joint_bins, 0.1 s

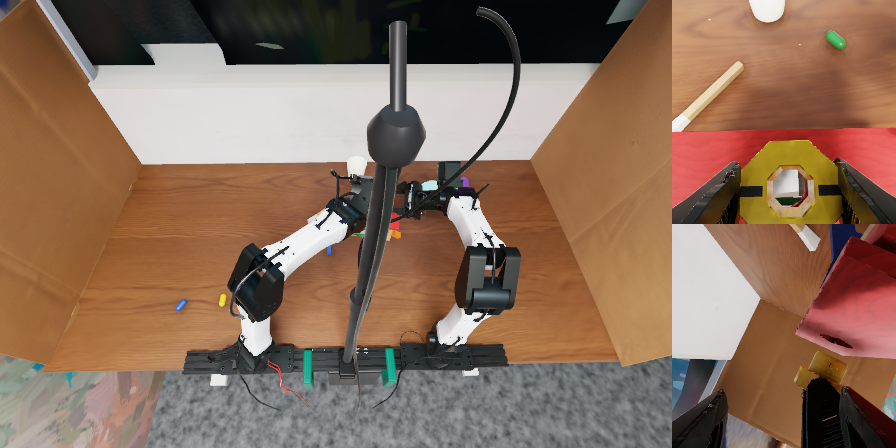R joints -2 95 75 -36 -57 100, 393 -130 230, 34 82 -45, -89 13 -43, 52. L joints -48 103 91 -40 -24 -31, 378 -46 220, 70 -12 -71, -14 -99 3, 40. Camera -184 42 995, 55 -2 -84, -2 -100 1

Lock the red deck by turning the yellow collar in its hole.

128 128 128 128 128 128 144 128 128 128 128 128 128 74
